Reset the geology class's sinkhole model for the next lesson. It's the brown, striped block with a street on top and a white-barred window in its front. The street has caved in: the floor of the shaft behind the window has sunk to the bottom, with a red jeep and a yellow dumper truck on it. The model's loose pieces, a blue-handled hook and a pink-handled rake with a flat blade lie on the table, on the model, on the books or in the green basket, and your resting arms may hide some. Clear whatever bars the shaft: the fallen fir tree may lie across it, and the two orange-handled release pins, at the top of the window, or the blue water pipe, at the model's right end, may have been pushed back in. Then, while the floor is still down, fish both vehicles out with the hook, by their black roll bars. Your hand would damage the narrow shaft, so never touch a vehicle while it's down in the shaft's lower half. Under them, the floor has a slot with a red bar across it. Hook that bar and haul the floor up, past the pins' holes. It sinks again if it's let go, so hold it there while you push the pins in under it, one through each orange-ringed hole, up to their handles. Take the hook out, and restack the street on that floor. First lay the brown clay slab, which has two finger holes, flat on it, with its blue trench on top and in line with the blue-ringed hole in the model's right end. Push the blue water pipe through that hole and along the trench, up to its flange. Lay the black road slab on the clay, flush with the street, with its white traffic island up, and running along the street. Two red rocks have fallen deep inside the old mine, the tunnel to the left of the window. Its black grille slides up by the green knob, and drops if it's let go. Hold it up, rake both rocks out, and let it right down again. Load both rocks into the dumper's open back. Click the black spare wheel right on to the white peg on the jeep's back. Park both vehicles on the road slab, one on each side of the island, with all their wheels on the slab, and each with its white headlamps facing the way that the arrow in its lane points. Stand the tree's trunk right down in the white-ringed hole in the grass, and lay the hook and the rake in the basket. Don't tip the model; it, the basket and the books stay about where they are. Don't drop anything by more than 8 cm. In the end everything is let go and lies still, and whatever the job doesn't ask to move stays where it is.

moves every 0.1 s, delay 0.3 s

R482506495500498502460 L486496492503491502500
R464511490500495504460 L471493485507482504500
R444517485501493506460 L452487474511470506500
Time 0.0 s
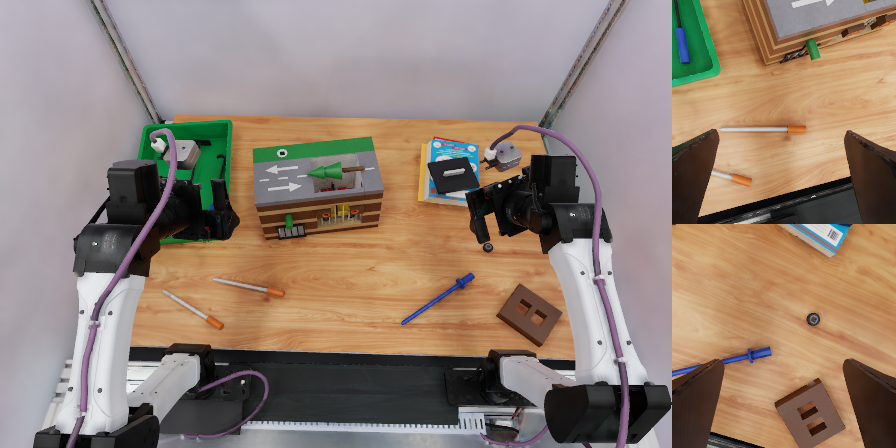C560 R575680364481574564592491538090 L442667357530563572595480478089

R434515485503493508477 L438482467515461507500
R432512487505496509482 L431481465516456508500
R432512490505498510493 L429484465514455508500
R433512492505499510500 L436486470512459507500
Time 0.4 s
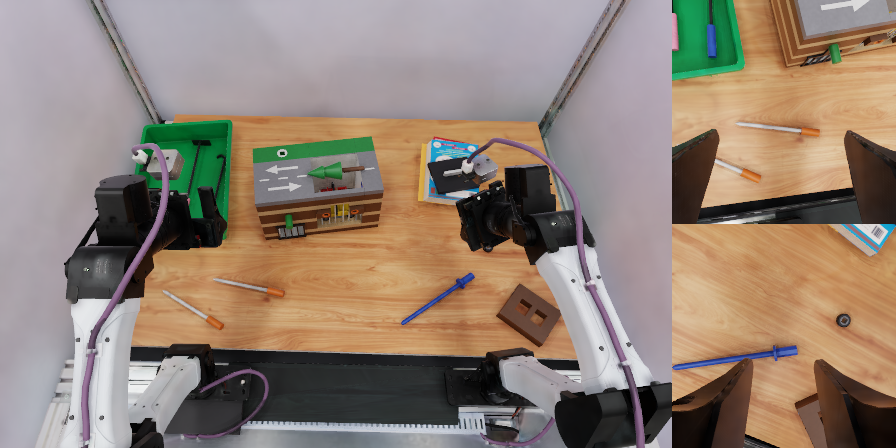C560 R560687358471577558587496549036 L432663350510556583599486498089

R432511494505500511500 L443488475510464506500
R431511495505500512500 L458488481509474506500
R429513496505500512500 L469486487509482506500
R427513495505500513500 L486487497507494505500
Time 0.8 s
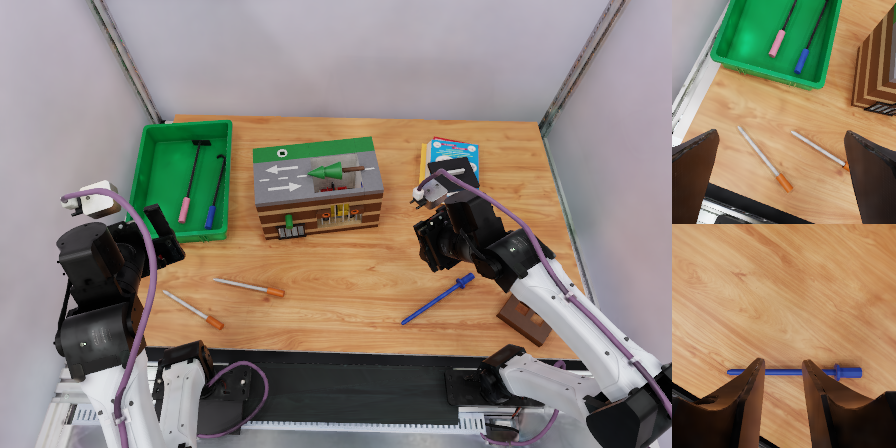C560 R538694351460575553581501559030 L411660338466543583590491542089

R425511495505499513500 L497488505506502504500
R424510495505499514500 L503490509504506504500
R423509494505498515500 L504491509504506504500
R423508493505498515500 L502491507503504504500
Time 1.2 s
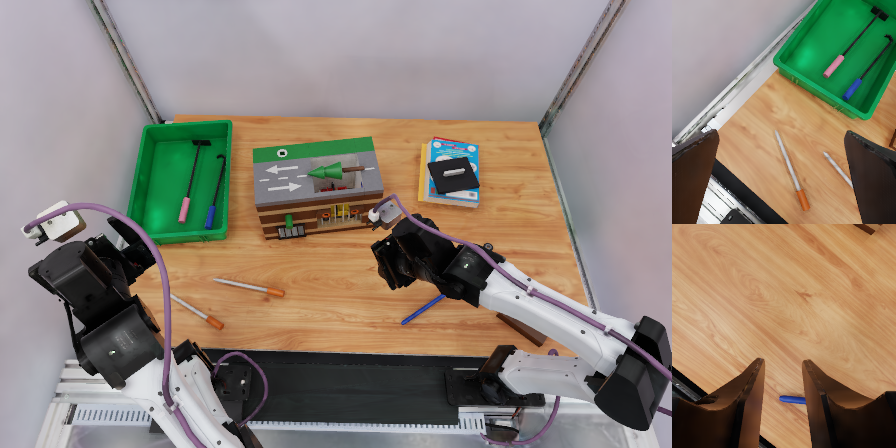C560 R517703345452572549576506565030 L402658333447539576579491560089

R421507492504497515500 L500491505503502504500
R419505491504496516500 L498492502503501503500
R416500492505496517500 L498494501502500502500
R411492492505496520500 L498496500
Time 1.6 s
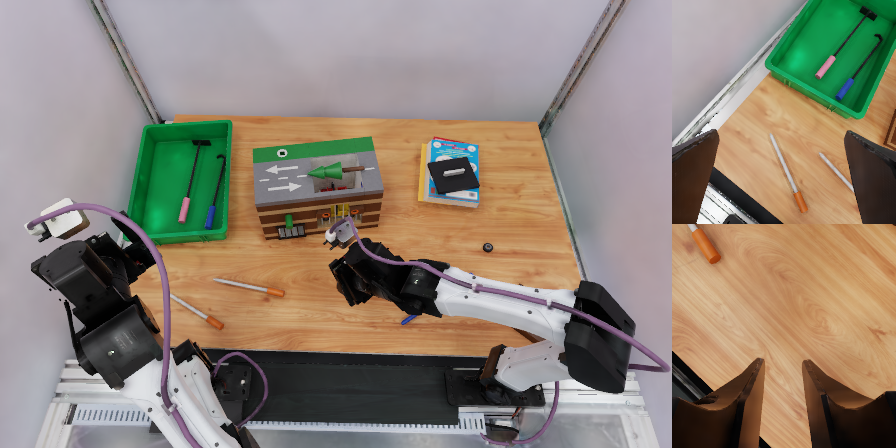C560 R496712339444570545570510571030 L403658335451537579583491555089

R409489492505495520500 L503498502
R411490491505495520500 L503499502
R414492490504495519500 L503500501
R426490491503496517500
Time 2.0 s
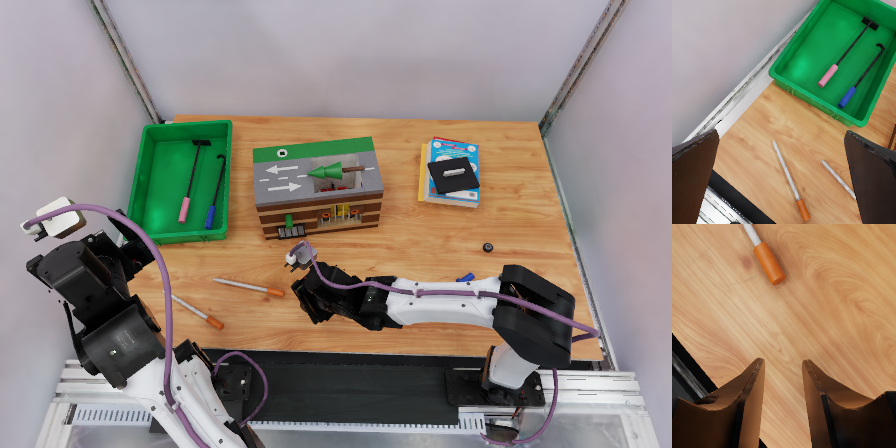C560 R475721334436566540563514576030 L402656335449535579582492557089

R437487493503496515500
R448483495503497514500
R453482495502497513500
R456485493502497512500
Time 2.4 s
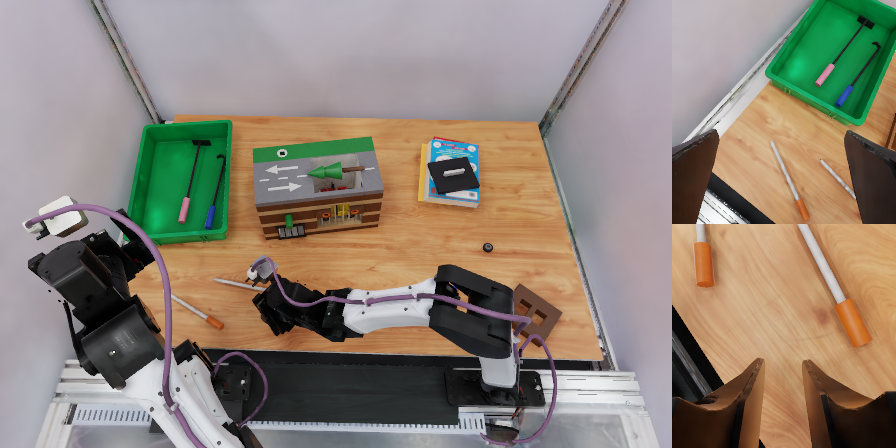C560 R455727330429560536556518581030 L403656335450534580583491555089

R458488491501497511500
R459489490501496511500
R459489490501496510500
R467486493501497510500
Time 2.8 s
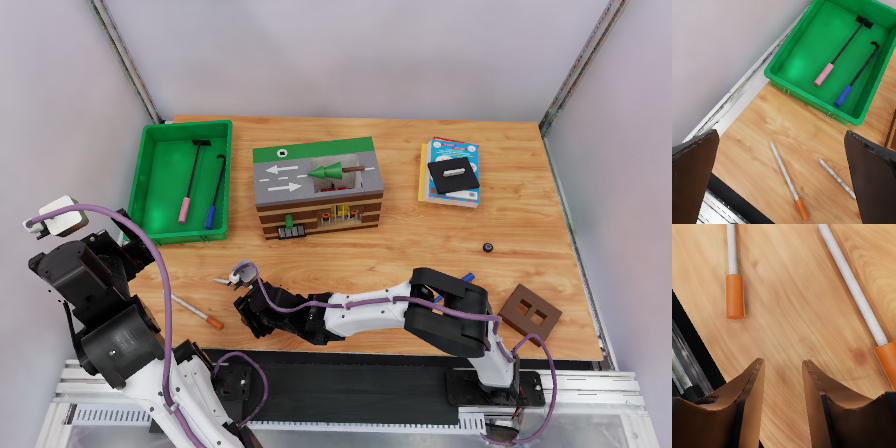C560 R446728329425556535553520582030 L403656335451534580583491555089

R475483494501498509500
R483481496501498508500
R484480497501499508500
R484481497500499508500
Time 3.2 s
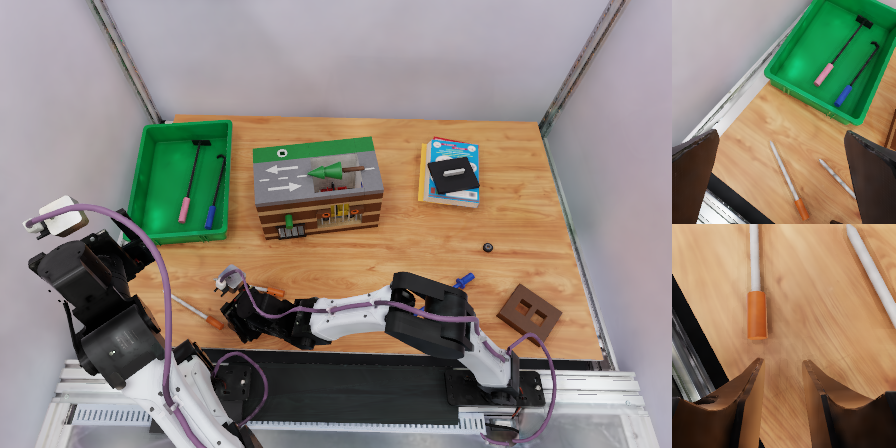C560 R439730327423554533551521583030 L403656335451534580583491555089

R485481497500499507500
R486483497500499507500
R490489497500499505500
R496496498
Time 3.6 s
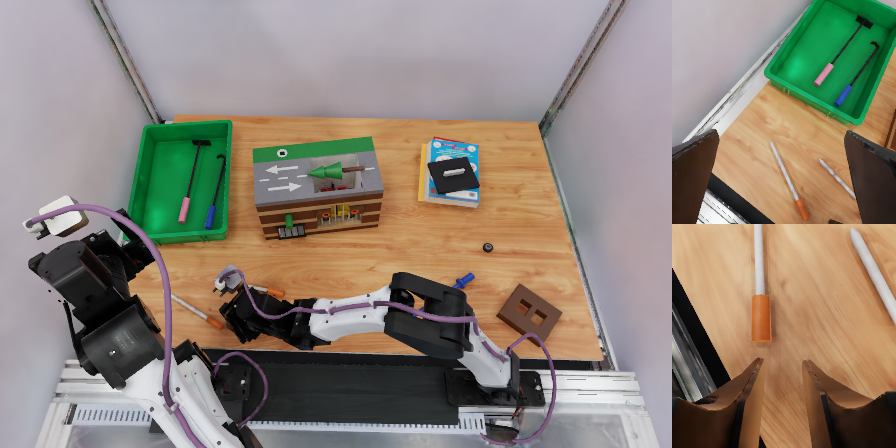C560 R438728327421552533550522584030 L403656335451534580583491555089

hold
R501502500
R501502500
R501503501
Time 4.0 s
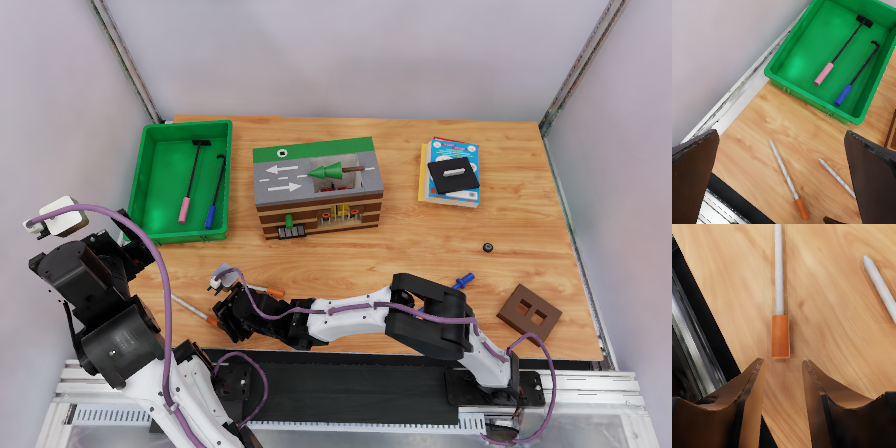C560 R435725326418548533548525584030 L403656335451535580583491555089

R501502501
R501502501
hold
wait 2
R494505502
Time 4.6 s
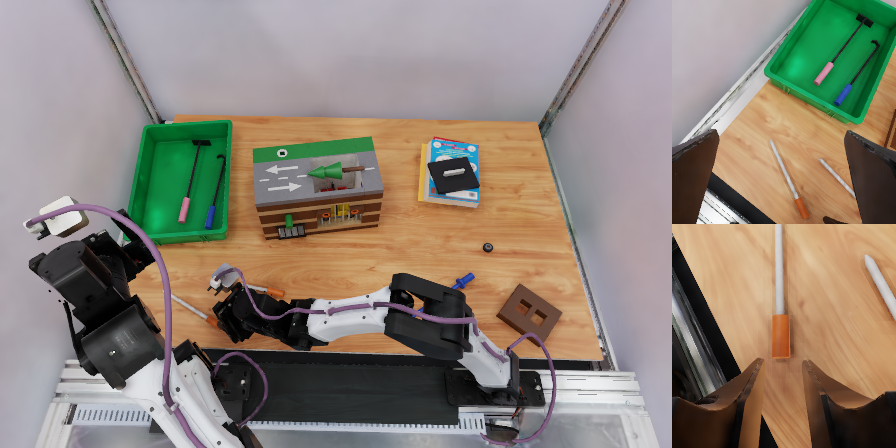C560 R435725326418548533548525584030 L403656335451535580583491555089

R486509503500499499500
R478515504
R475520505500498498500
R483523504500498497500
R490523503500498497500
R498520502501499497500
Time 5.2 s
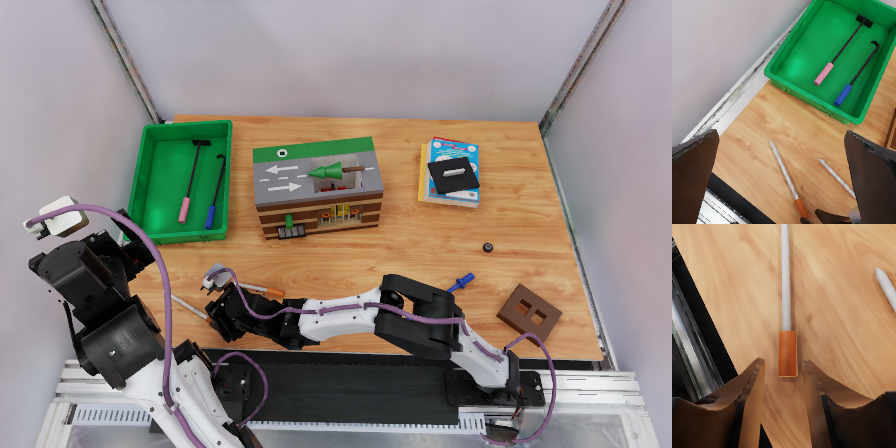C560 R428728327417547532547526584030 L403656335451535580583491555089

R501516503
R501509503
R502507503
R502507503
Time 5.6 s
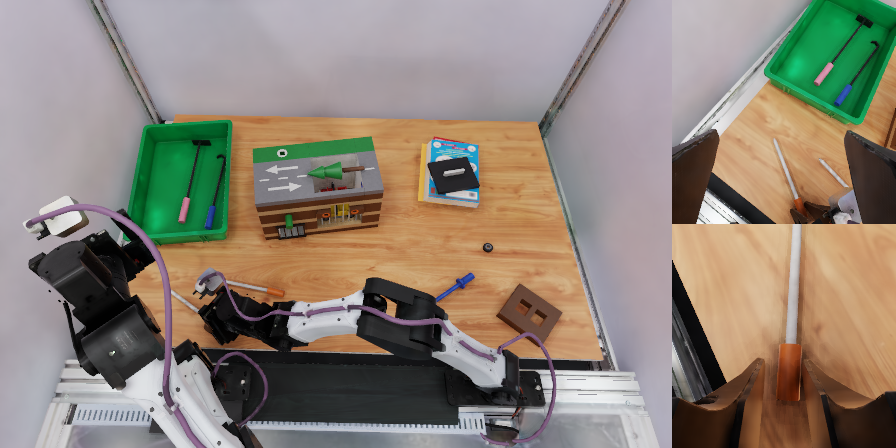C560 R425734327418548531547526585030 L403656335451535580583491555089

R503507503
R503507503
R503507503
R503507502
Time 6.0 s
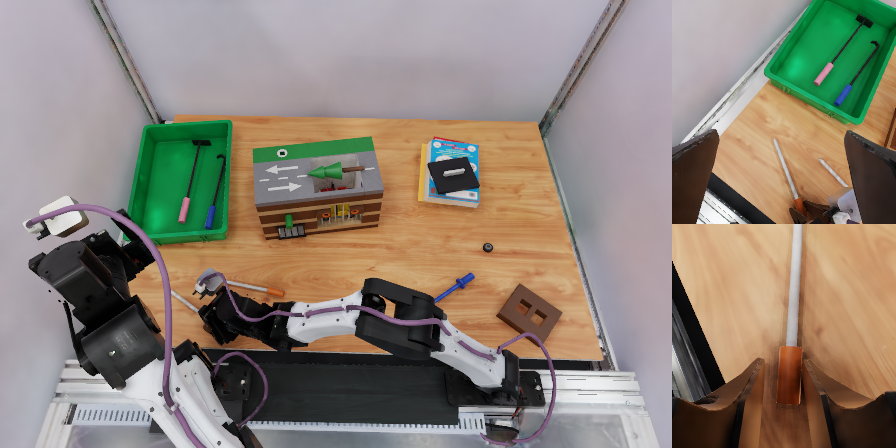C560 R425734327417547531546526585030 L403656335451535580583491555089

R503507502
R503507501
R504507501
R503506500
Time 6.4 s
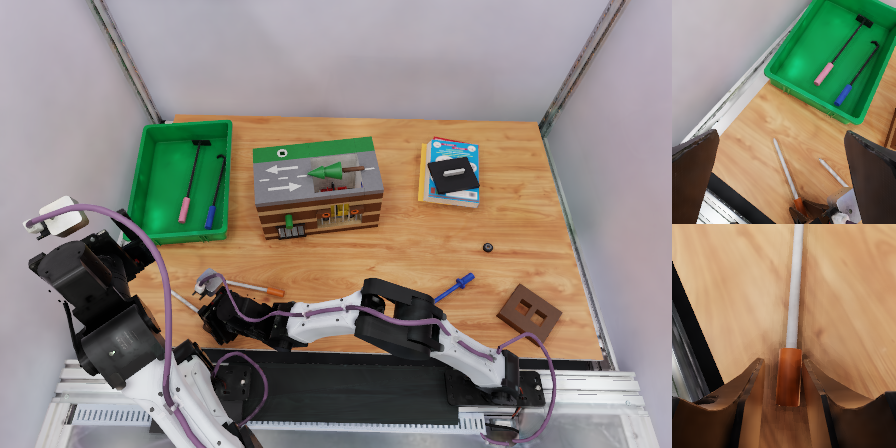C560 R425734327417547531546525585030 L403656335451535580583491555089

R503506499
R503506499
R503506500499500498471
R503506500499500498471
R503505499499500498483
R502504498499500498485
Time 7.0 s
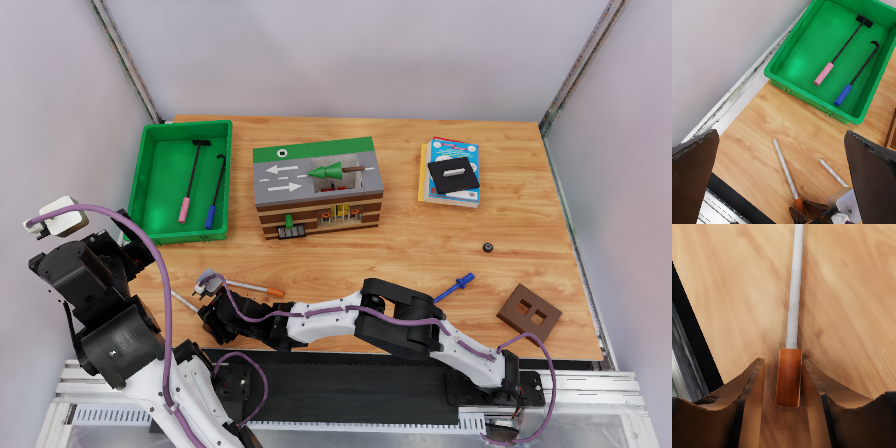C560 R425734328417547531546524585018 L403656335451535580583491555089

R502504498499500498485
R503504499499500498485
R503504499
R503504499
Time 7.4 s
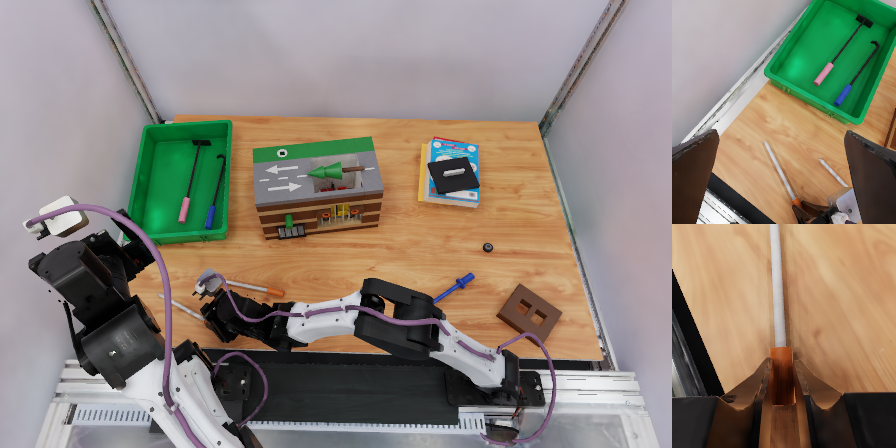C560 R425734328417547531546524585016 L403656335451535580583491555089

R502504499
R502504499
R502504499
R503504499
R503504500
R502504500
R502504499
R502504499
R502503499
R502503500
R502503500
R502503500
R502503499
R502503499
R502502499
R502503500
R502503500
R502503500
R502491500 L500500500500500500466
R502480500 L500500500500500500466
R509470502502499500490 L500500500500500500476
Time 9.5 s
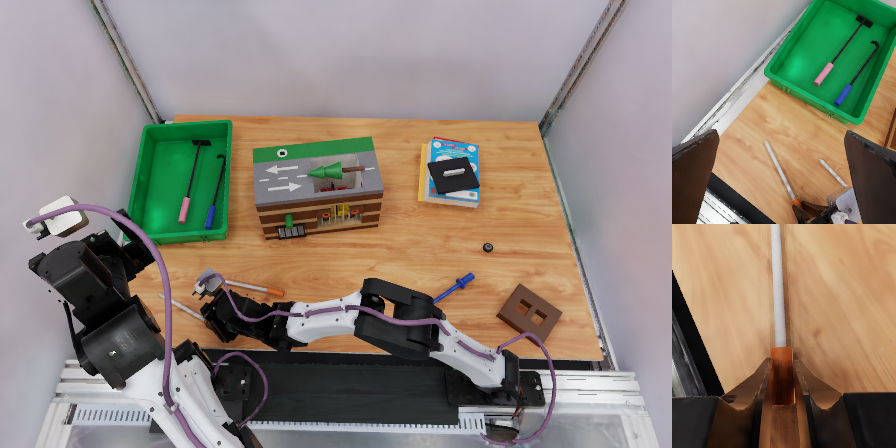C560 R425734328418547531546524585016 L403656335451535580583491555089

R516460504504499500490
R520457506506498503490 L507502507500505501500
R519453508509498506490 L515504513499510501500
R520445514512497509490 L524507521498517502500
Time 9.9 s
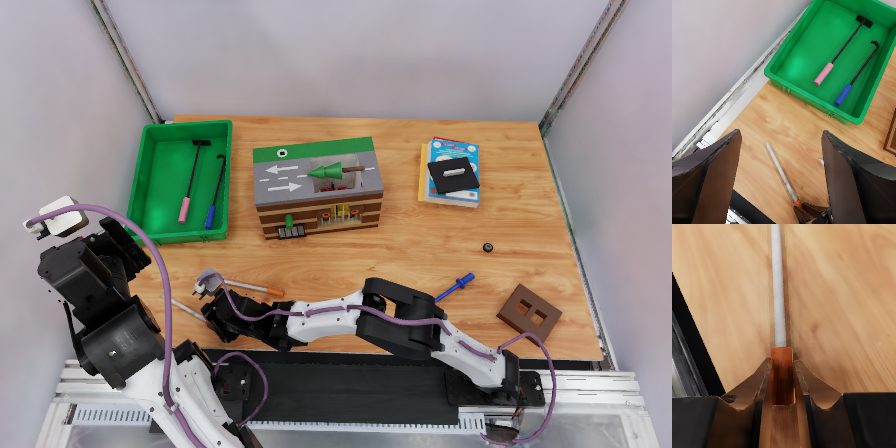C560 R428734327420551530547523585016 L403656335451535580583491555056

R521438518515497512490 L525510524498517502500
R525426518517496515490 L528515531497519503500
R524415518518496519490 L535522540495524504500
R519401513517496522490 L542526548493529504500
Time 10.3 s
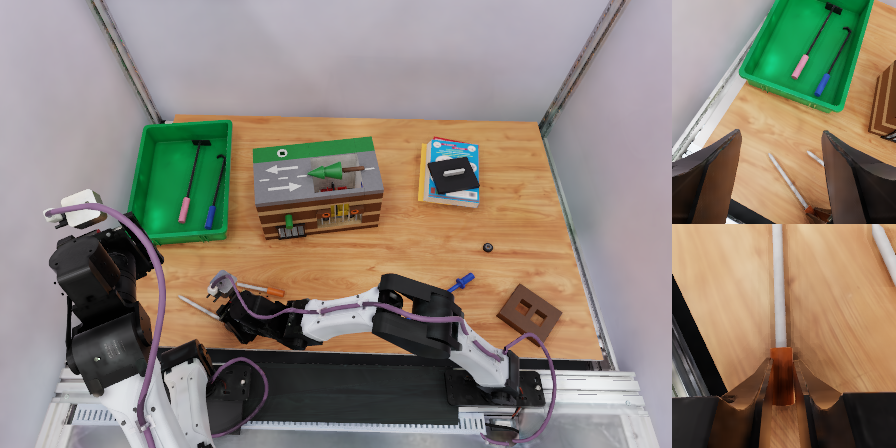C560 R440734327424557530547516587016 L412656340468534588593494536056

R512389509516496526490 L546526552493532505500
R507382504514496528490 L551524553495536507500
R508382500513496528490 L559522553496542507500
R510388497510497526490 L566521552497546506500
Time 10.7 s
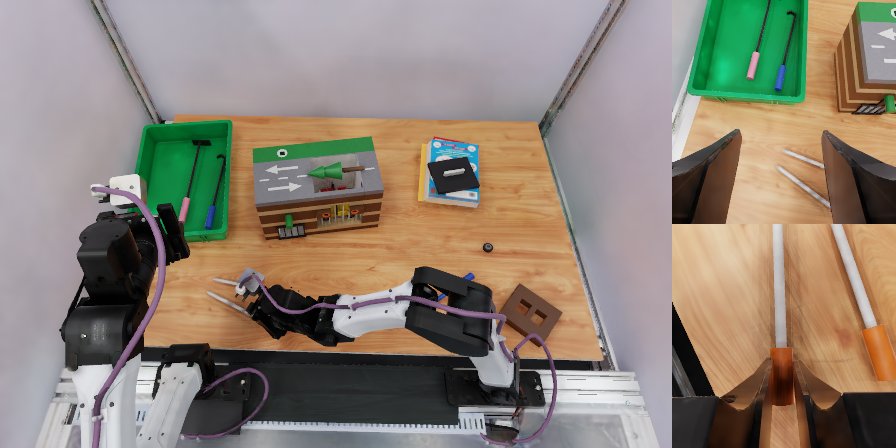C560 R456728329425558532544508589016 L425662351493540592600498508056

R513395494508498524490 L567520551498547505500
R515400491506498522490 L569518549499548505500
R517403488504498521490 L569511546501549504500
R519405487503498520490 L570503545503550503500
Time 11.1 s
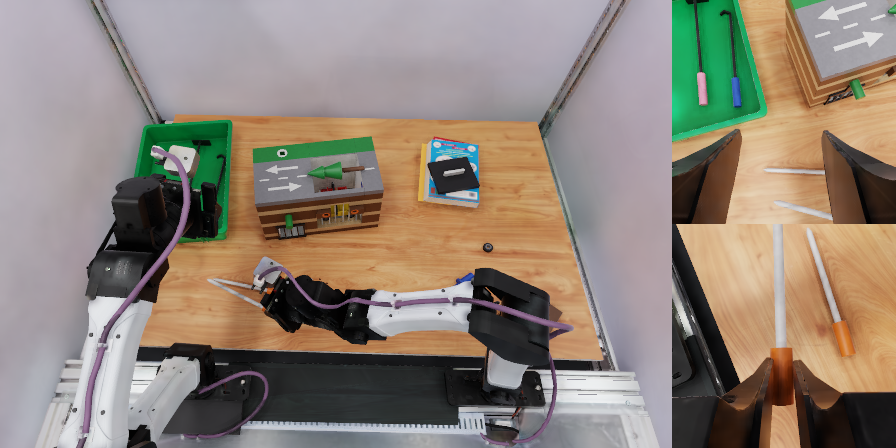C560 R463708327418548533541509591016 L441670368525549583595502470056

R520406484502498520490 L570498543504551502500
R521408482501498519490 L568502540503550501500
R521408480500498520490 L565508534500549502500
R522406480500498520490 L559513524498545502500
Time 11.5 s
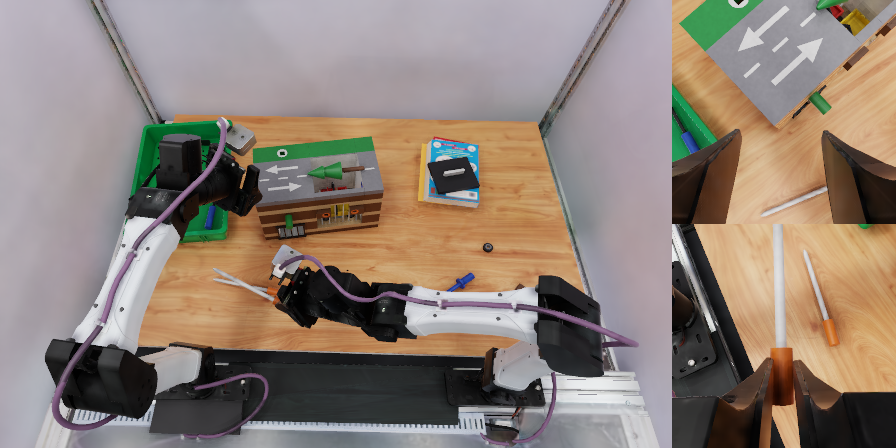C560 R472692325416543532541511591016 L459677385555556562574502433056

R522400481500498522490 L554513516496542502500
R525397482500498523490 L544512506495536501500
R528399482500498523490 L536511499494531501500
R531405483499498522490 L522509488493522500500
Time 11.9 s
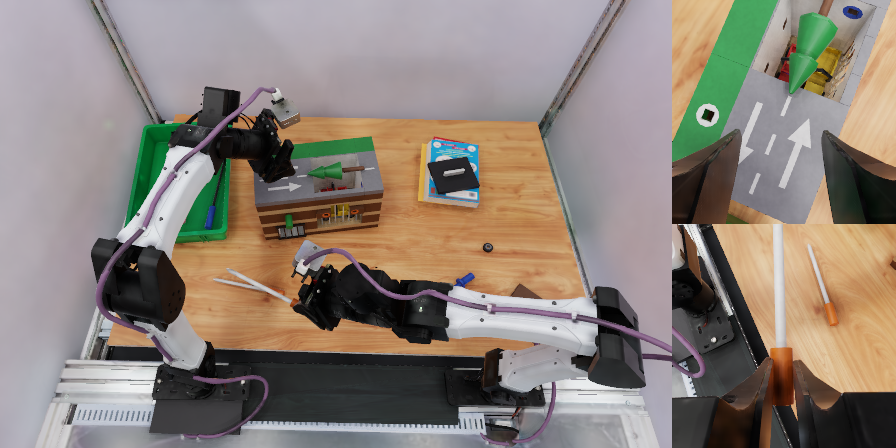C560 R481681319415544530540515590016 L477680401573559535541505409056

R532410483499498521490 L513505481493515499500
R526420486500498520490 L507503477493510498500
R520427488501498520490 L506499480495507497500
R510438491502498519490 L507498484496506497500
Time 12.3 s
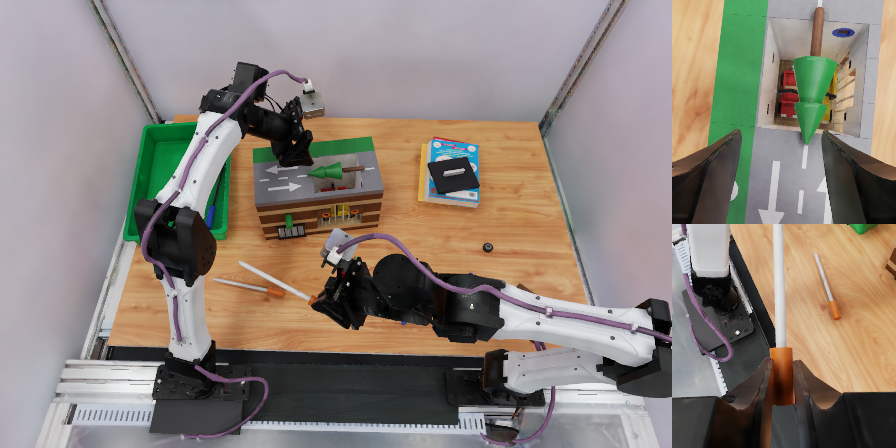C560 R491665315413540528539521590016 L484683406577562518520504402056

R503444494503498519490 L507499486496505497500
R499445495503498519490 L506499488496504497500
R497443496504498520490 L505498491497503498500
R496442497505499521490 L502499495
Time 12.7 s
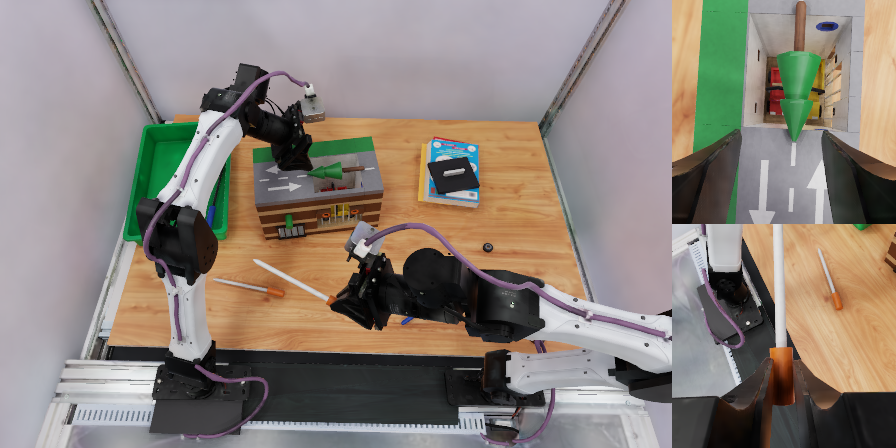C560 R497661313413541527539523589016 L484683403577562514516502401056

R495440498505499522490 L501499498
R495444498505499521490
R495453500504499519490 L500499502
R493467501503500514490 L500500502
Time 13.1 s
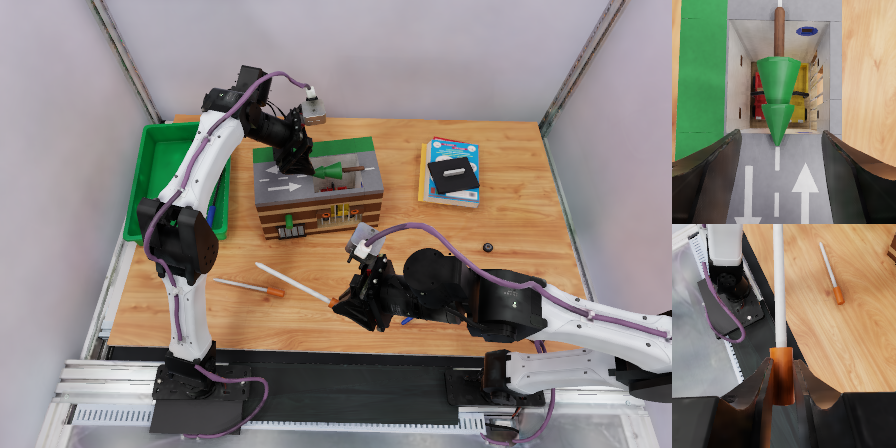C560 R498659312412540526537524590016 L486683401579560510514498401056

R491481502502500509490 L500500502
R491489502501500505490 L499502502
R493493502501500504490 L499502501
R495496501 L499502501
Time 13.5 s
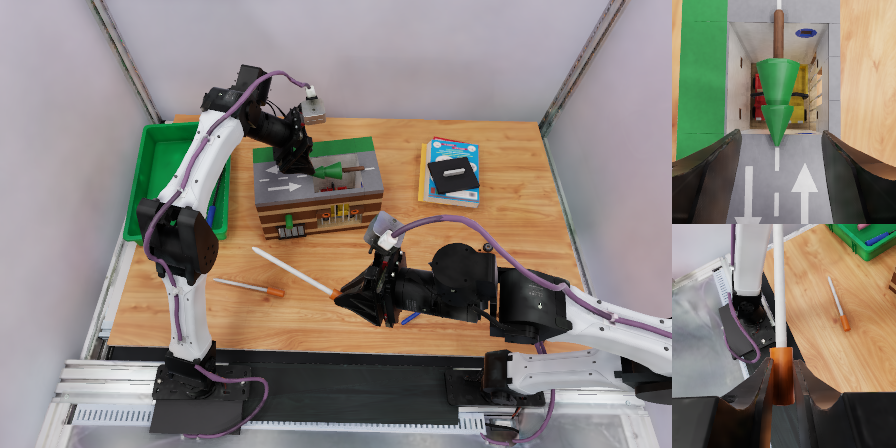C560 R498649311408527526534526590016 L486683401579560510514499401056

R498498501 L499502501
L499502501
R500504500 L499502501
R501504500 L499502501
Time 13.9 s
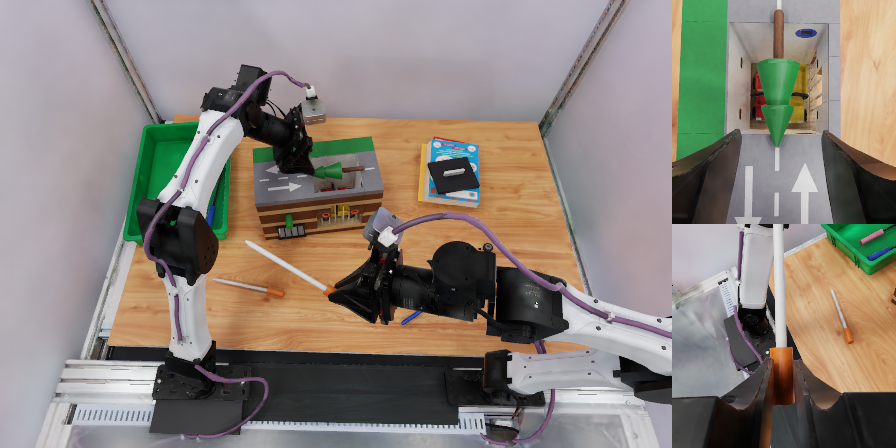C560 R496646312406523527533527591016 L486683401579560510514499401056

R501505500 L500502501
R501505500 L500502501
R501505500 L500502501
R501505500 L499502501
R501505500
R501505500
R501505500
R501505500 L506507503
R501504500 L513512505501500499500
L521520506
L526527506
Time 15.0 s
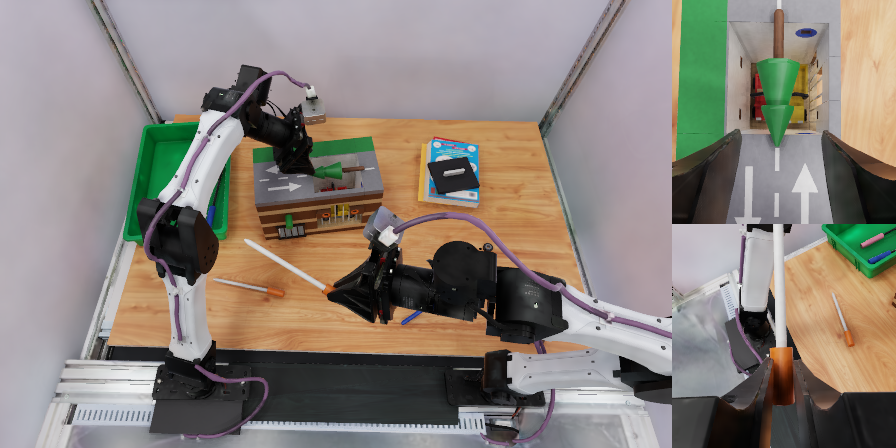C560 R496647312406523527533527591016 L486683401579560510513499401056

L522528506
L515527507
L506523507500497500500
L501519506500497500500
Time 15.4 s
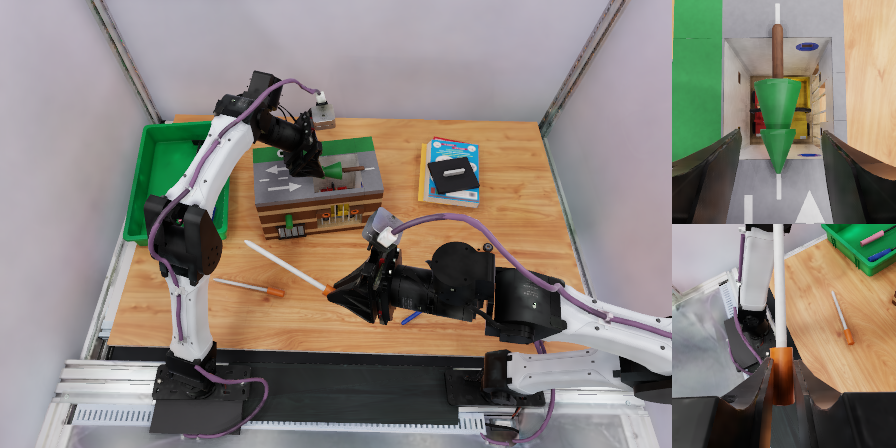C560 R496647312407524527533527591016 L493688402581559509511500401056

L499513505
L498507503
L498504502
L497504501
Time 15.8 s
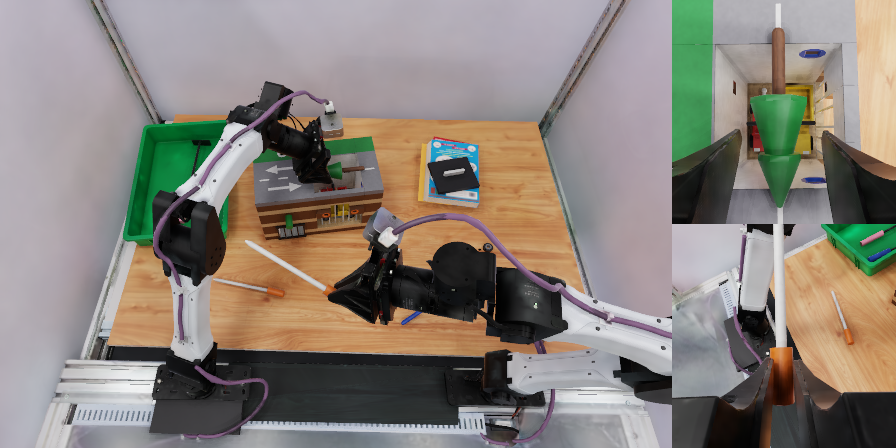C560 R496647312407524527533527591016 L495694403581558509511500401056

L497505500498498501500
L497505499498498502500
L497505499498498502500
L497504500
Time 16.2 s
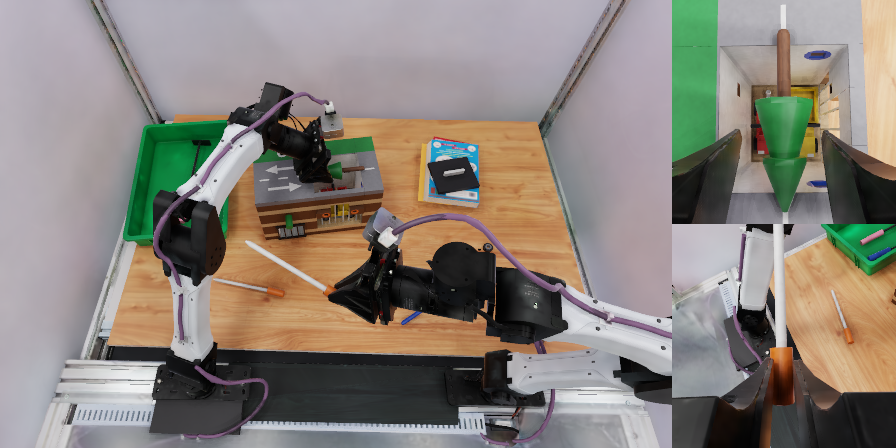C560 R496647312407524527533527591016 L495694404581558510511501401056

L498502500
hold
hold
hold
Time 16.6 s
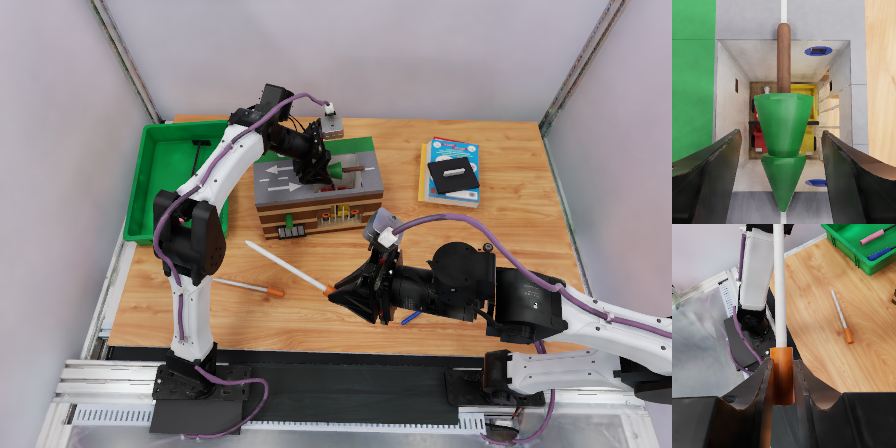C560 R496647312407524527533527591016 L495695404580559510513500401056

L500500499500500500460
L500500499500500500460
L500500499500500500460
L500500499500500500472
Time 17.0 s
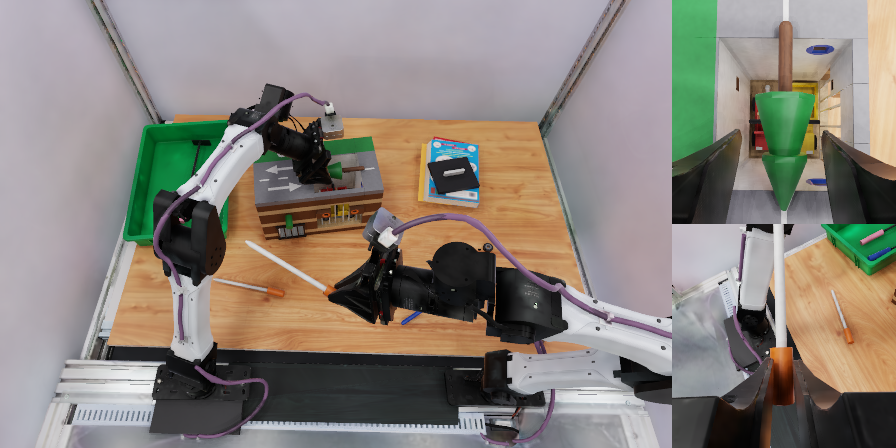C560 R496647312407524527533527591016 L495695404580559511513500401044

L500500499500500500472
L500500499500500500472
hold
hold
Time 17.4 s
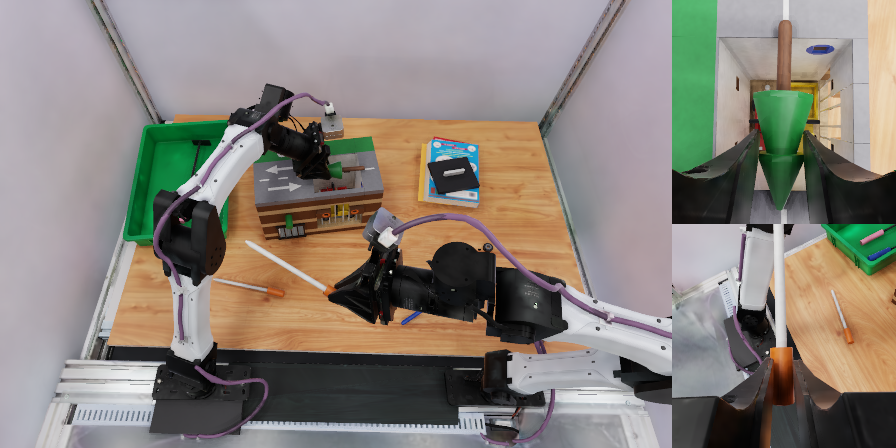C560 R496647312407524527533527591016 L495696404580559511513499401029

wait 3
R504490499501500502490 L499487499
R509481498501500505490 L499475498
R518464496502500510490 L491465483501493506490
R525447495503500515490 L483456470503486512490
R527440494503500517490 L479456453504475517490
R525439495504500518490 L478452443506468519490
R519452496503500514490 L493455457508459512490
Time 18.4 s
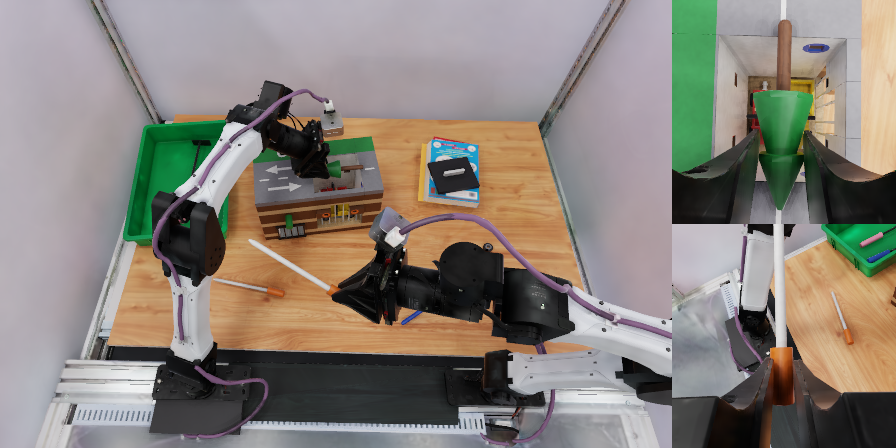C560 R499644311406520527532527591016 L492692401576564513518498402029

R513465497502500510490 L507461478509452505490
R506474499501500507490 L524471501509447495490
R504478499501500506490 L535476516511444488490
R502483500501500504490 L540479514515445481490
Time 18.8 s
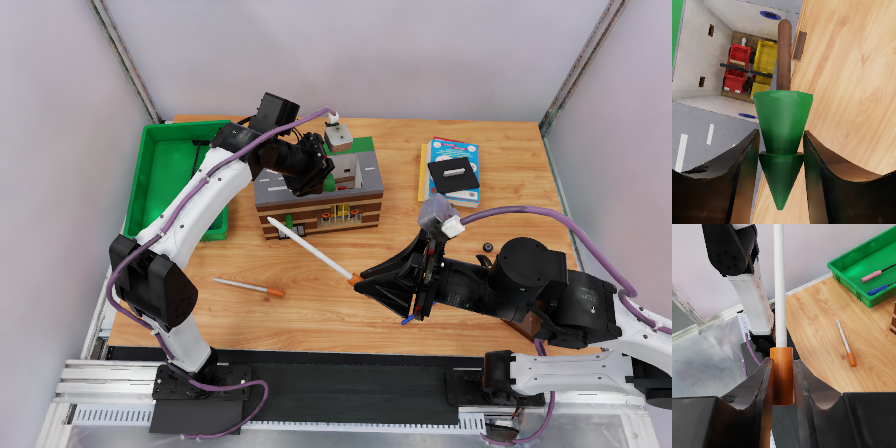C560 R506631310404506527528529592016 L491678381558573536544509410029

R502484500501500504490 L542479509520446476490
R502484500501500504490 L540491493524450472490
R502484500501500504490 L537494481529453469490
R502486500501500504490 L525502473530457469490
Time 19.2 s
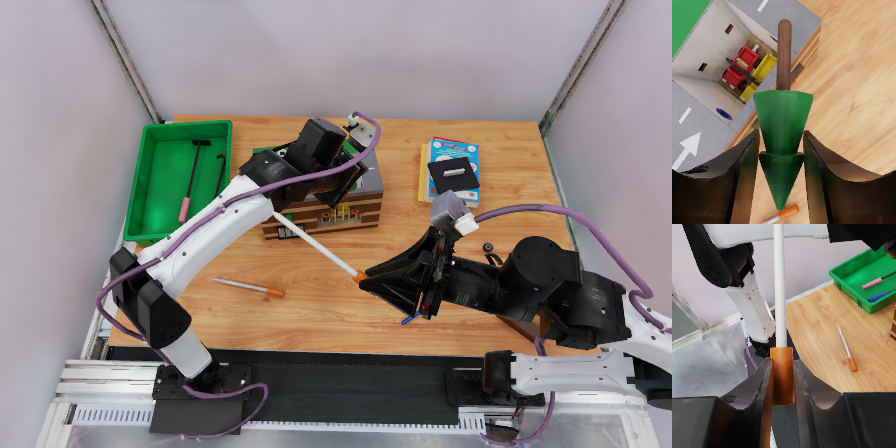C560 R507629309404504527527529592016 L504677377541566563577512438029

R500491500 L515500472531459467490
R499497500 L497507482524460470490
R499498500 L484516489518460473490
R499498500 L472529497509462479490
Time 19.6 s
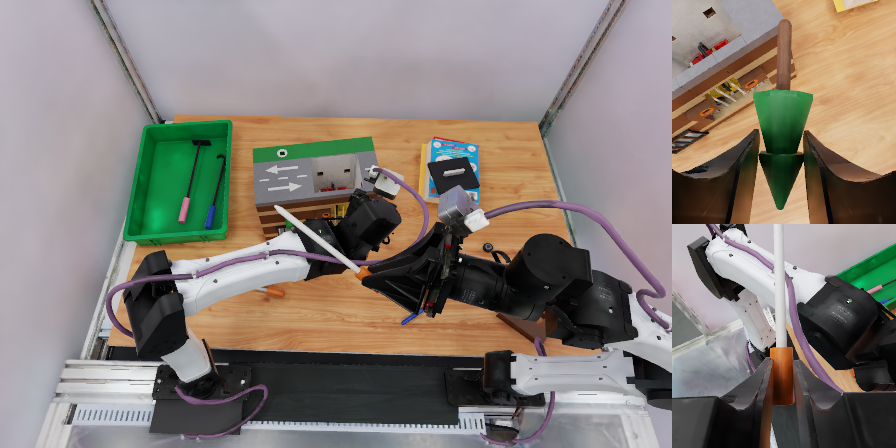C560 R508626309404501527526529592016 L516690364525546585594511467029

R499498500 L465547500502465486490
L457558501496469493490
L454562500493473497490
L452563500492475499490
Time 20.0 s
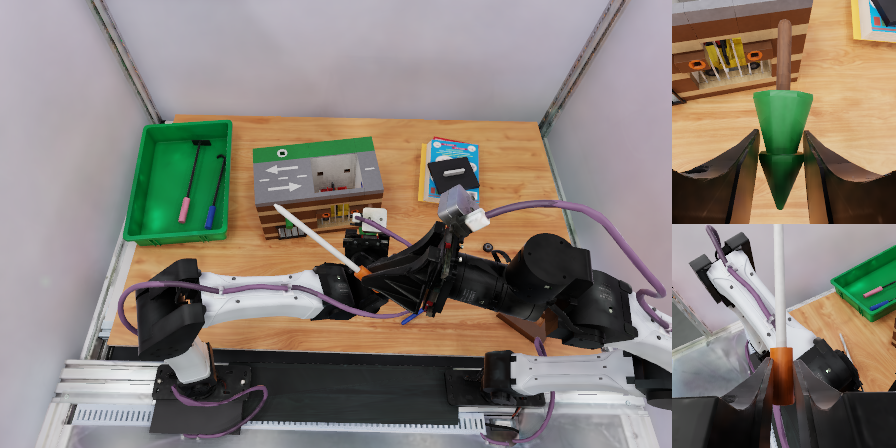C560 R508625309404501527526529592016 L512699359504534594600493498029

L452562501491476500490
L464557501493482500490
L477553500495488500490
L489538500498493499490
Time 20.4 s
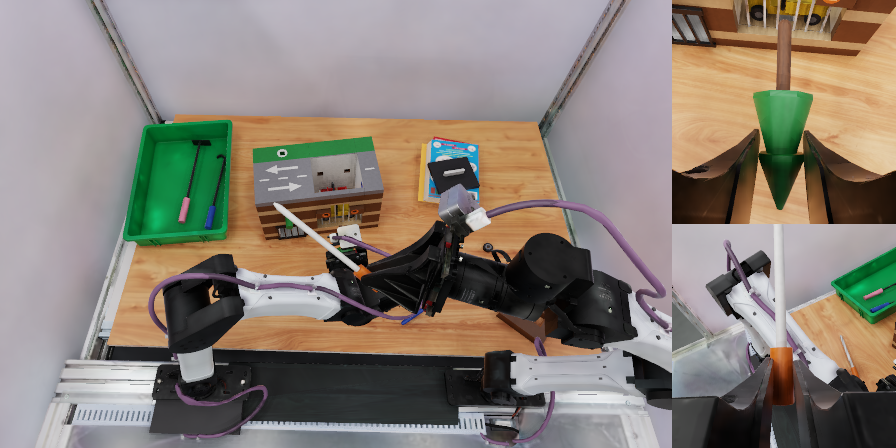C560 R507625309404500527526529592016 L499719358483543589597493522029

L498526502500496498490
L502511505502497497490
L503503506502498498490
L501501505
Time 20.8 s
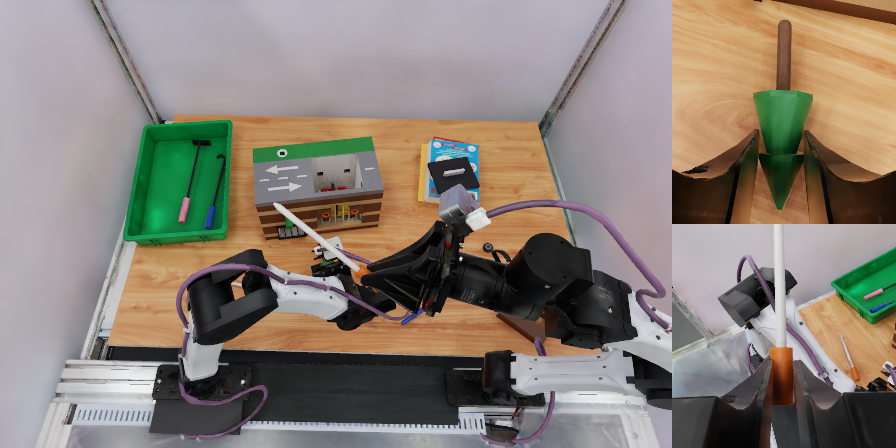C560 R507625309404500527526529592016 L493734357474548584595496532029

L499501505
L499501505
L498501505
L499500504
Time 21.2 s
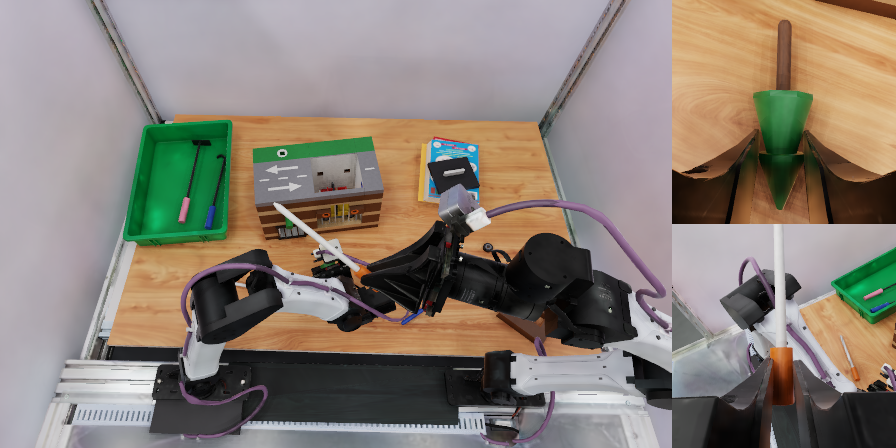C560 R507625309404500527526529592016 L494734357475548584594493532029

L499500503
L500500503
L501500503
L501500502
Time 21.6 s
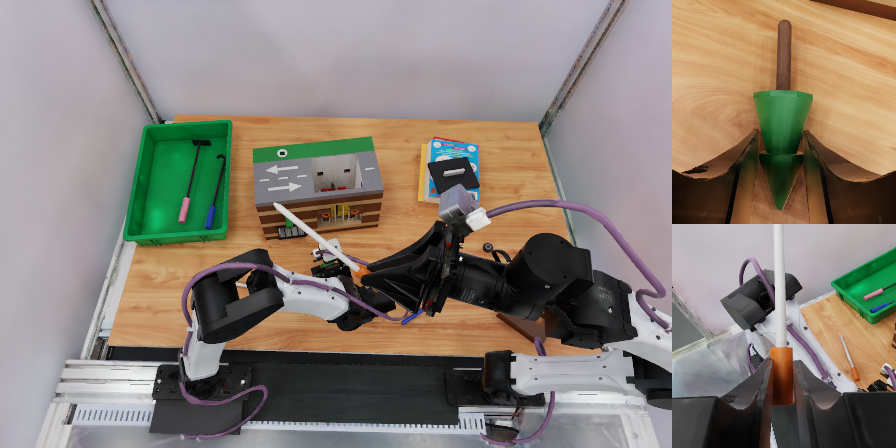C560 R507625309404500527526529592016 L493735358475548584594493533029

hold
hold
hold
hold
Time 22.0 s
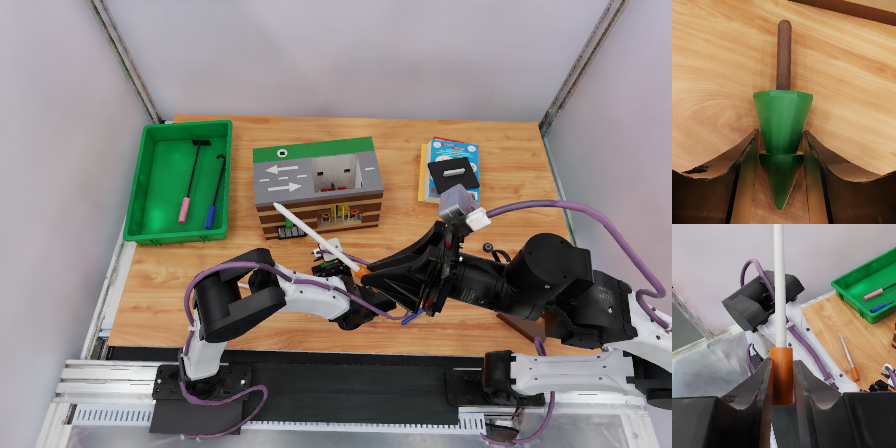C560 R507625309404500527526529592016 L493735358474547584594493533029

L501500500500500500528
L501500500500500499528
L501500500500500499526
L502497499
L502496499
L502496499
